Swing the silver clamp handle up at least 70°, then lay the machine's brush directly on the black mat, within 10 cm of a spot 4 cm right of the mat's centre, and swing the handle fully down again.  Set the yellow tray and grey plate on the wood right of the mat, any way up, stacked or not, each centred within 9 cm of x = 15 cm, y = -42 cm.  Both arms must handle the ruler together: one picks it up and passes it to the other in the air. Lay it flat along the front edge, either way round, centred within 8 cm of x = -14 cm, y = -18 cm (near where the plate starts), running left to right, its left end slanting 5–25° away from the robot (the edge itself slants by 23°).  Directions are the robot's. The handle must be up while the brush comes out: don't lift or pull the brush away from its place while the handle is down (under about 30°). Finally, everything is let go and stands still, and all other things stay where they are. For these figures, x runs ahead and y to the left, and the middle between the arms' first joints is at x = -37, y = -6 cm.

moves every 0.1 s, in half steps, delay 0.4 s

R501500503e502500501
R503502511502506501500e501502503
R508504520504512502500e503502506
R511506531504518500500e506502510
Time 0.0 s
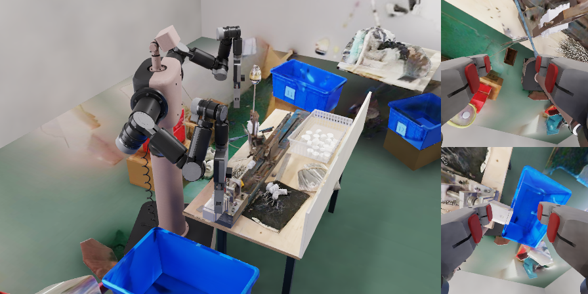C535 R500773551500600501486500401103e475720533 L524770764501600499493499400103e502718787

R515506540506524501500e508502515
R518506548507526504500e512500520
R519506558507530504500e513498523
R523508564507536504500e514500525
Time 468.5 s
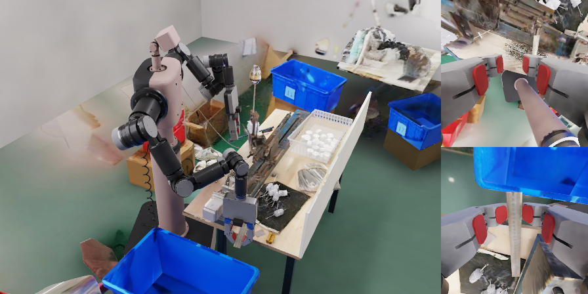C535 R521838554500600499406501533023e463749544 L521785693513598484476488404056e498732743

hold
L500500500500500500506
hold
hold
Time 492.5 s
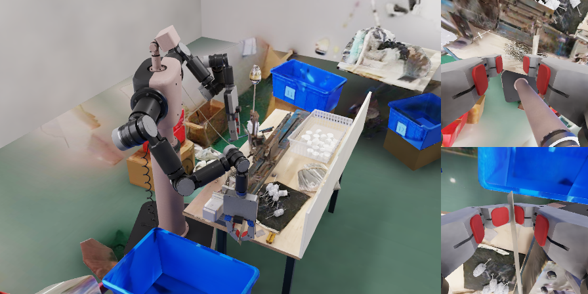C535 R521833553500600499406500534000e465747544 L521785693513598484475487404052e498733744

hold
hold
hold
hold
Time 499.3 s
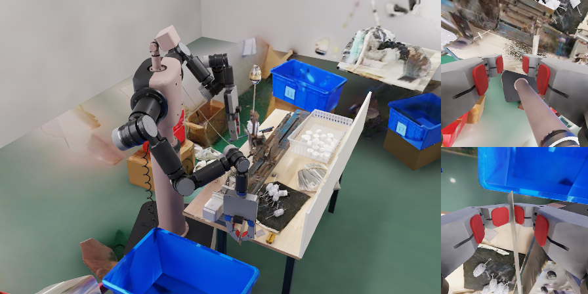C535 R521833553500600499406500534000e465747544 L521785693513598484475487404055e498733744

hold
hold
hold
hold
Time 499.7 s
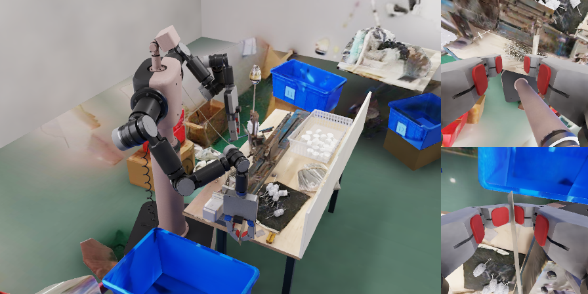C535 R521833553500600499406500534000e465747544 L521785693513598484475487404050e498733744

L500500500500500500505
hold
L500500500500500500506
hold
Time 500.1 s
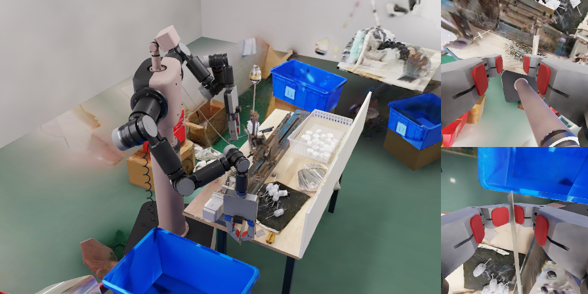C535 R521833553500600499406500534000e465747544 L521785693513598484475487404055e498733744

hold
hold
hold
L500500500500500500506
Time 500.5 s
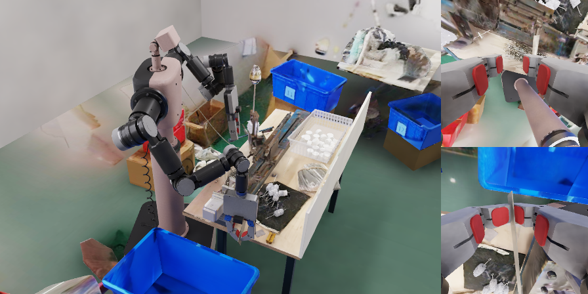C535 R521833553500600499406500534000e465747544 L521785693513598484475487404055e498733744

hold
hold
hold
hold
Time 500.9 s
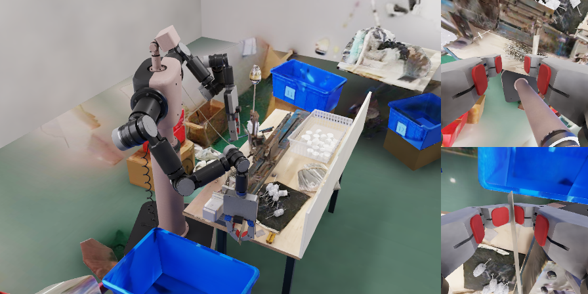C535 R521833553500600499406500534000e465747544 L521785693513598484475487404050e498733744

L500500500500500500506
hold
L500500500500500500505
hold
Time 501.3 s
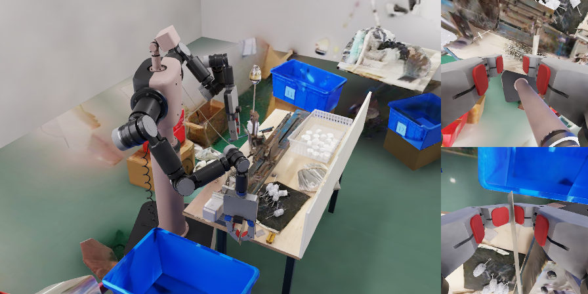C535 R521833553500600499406500534000e465747544 L521785693513598484475487404055e498733744

hold
L500500500500500500505
hold
L500500500500500500505
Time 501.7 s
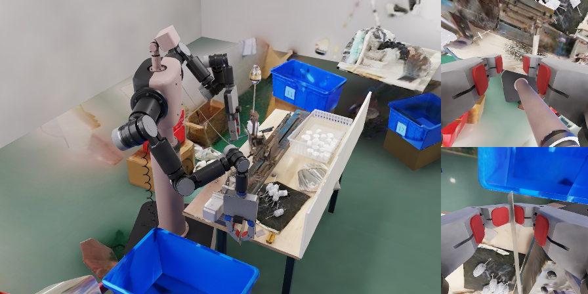C535 R521833553500600499406500534000e465747544 L521785693513598484475487404052e498733744

hold
hold
hold
hold
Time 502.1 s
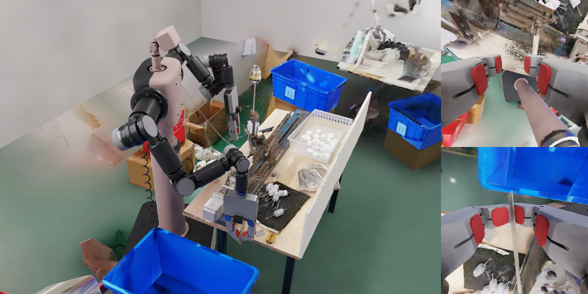C535 R521833553500600499406500534000e465747544 L521785693513598484475487404050e498733744

L500500500500500500507
hold
L500500500500500500505
hold
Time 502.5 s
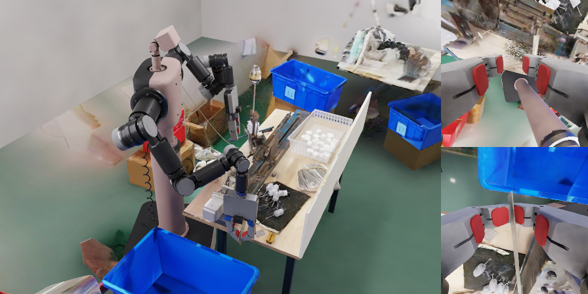C535 R521833553500600499406500534000e465747544 L521785693513598484475487404055e498733744

hold
hold
hold
L500500500500500500506
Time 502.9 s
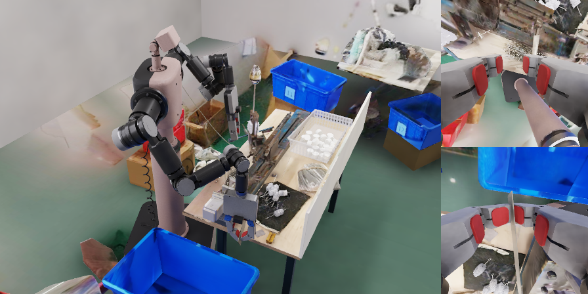C535 R521833553500600499406500534000e465747544 L521785693513598484475487404054e498733744

hold
hold
hold
hold
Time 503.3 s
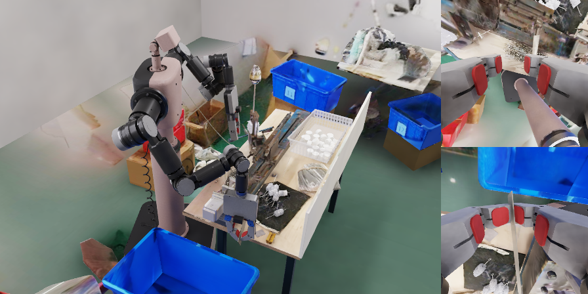C535 R521833553500600499406500534000e465747544 L521785693513598484475487404051e498733744

L500500500500500500507
R505472496 L501472494498516495500
R511446492 L504446488496530491500
R515432492 L507434486493534487500
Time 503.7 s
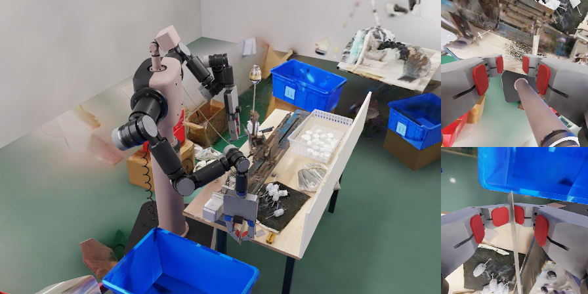C535 R521833553500600499406500534000e465747544 L521785693513598484475487404056e499732744

R514430494 L507434486493534487500
R510446498 L506456489496524491500
R506464501 L504476493497512496500e514478516
R504472502 L501486494499510497505e511482517
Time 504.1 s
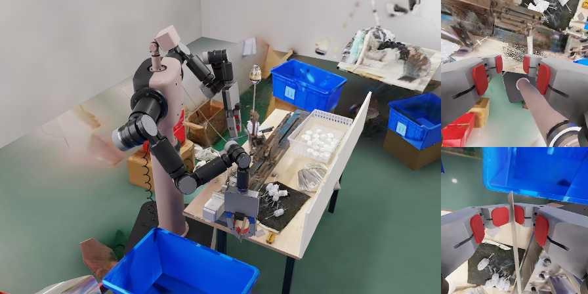C535 R523824552499600499406500534000e468743543 L521777691515596479458486410052e500728744

R504470502 L505486496500508496500
R504470502 L503486495497508496500
R504472502 L503486495497510496500
R504472502 L503486495499510497500
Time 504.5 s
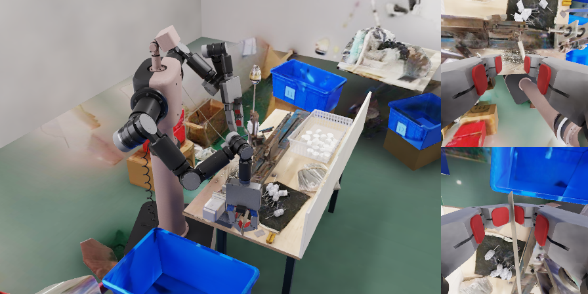C535 R524815551500600499406500534000e471739543 L522770689516595474446487417050e503723745

R502476501 L500488496499508497506
R502476501 L501490494499506497500
R503474504 L502492492499508497500
R503472504 L502492492497510496500
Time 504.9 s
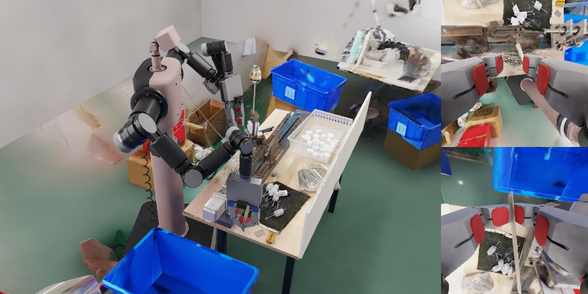C535 R524809552500600499406500534000e473736544 L522767688517595472440487421055e503721746

R502470501 L502492492497510496500
R502470501 L502492492499510497505
R504472502 L502492492499508497500
R504472502 L500492491497508496505
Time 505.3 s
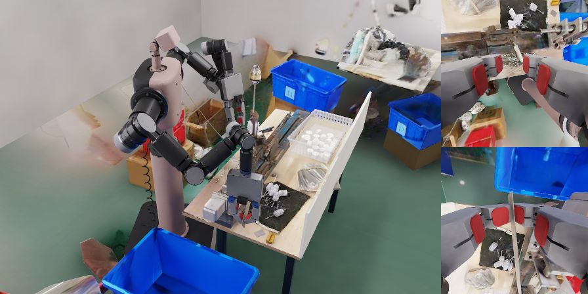C535 R525804552500600499406500534000e475733544 L523765686517594470435488425052e504720746

R502476501 L500492491499508497500
R501476503 L502494492499508497500
R502474505 L502496492499508497500
R502472505 L500496491497510496500
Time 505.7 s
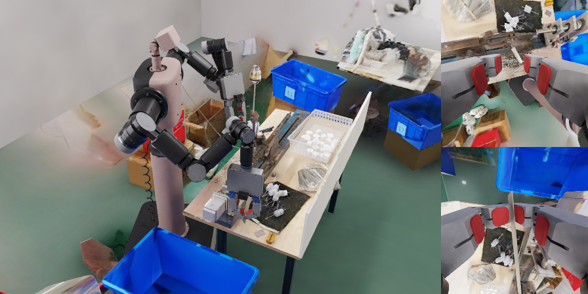C535 R525797552500600499406501534000e477729545 L523763684517593468430489430051e504719747

R503472504 L502496492497510496506
R503472504 L503496490499508497500
R502472505 L501496489499508497500
R502472505 L500498491499510497500
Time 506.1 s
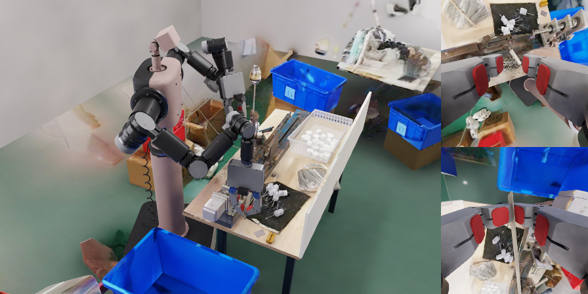C535 R525792553500600499406501534000e479726545 L523762683517592466425490435056e504719747

R503476504 L501498494499508497500
R501480512 L502498492499508497505
R499482520497500501500 L501498489497510496500
R498482521 L501498489497508496505
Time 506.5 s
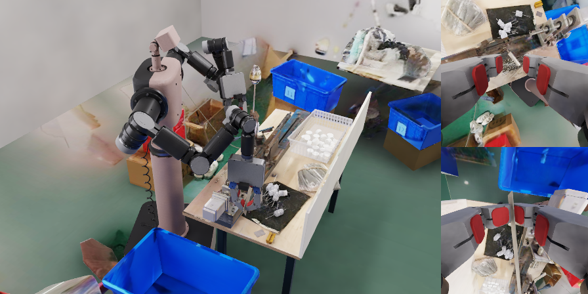C535 R526786554500600499406501534000e481722547 L523761680517592464420491440050e505718748

R498482521 L501498489499508497500e497506494
R499482522497498501500 L502500488499510497500
R499482524 L502500488496510498500
R497482523 L501500489497510496500
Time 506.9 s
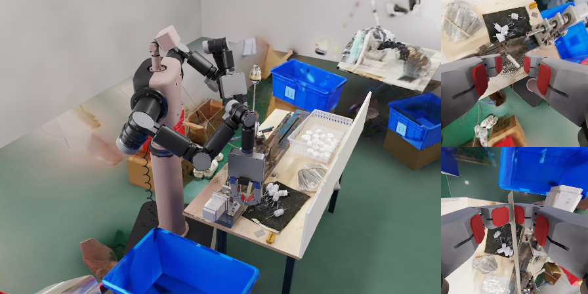C535 R525782557500600498406500534000e482719549 L523761678517591461416492446050e505719748

R499488515 L501500494499506497507
R500496518497498501500 L502500492499506497500
R498498526 L502500488499508497500
R496500529497498501500 L500500487499510497500
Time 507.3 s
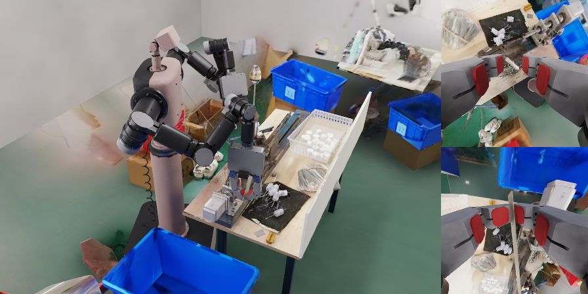C535 R525779562499600497406500534000e484717553 L524761676516590459412493452055e504719748

R496500529496498500500 L499500488499510497500
R496500529 L501500489499508497506
R496500529497498501500e504492514 L502500488499508497500
R496500529e505490512 L502502488497510496500
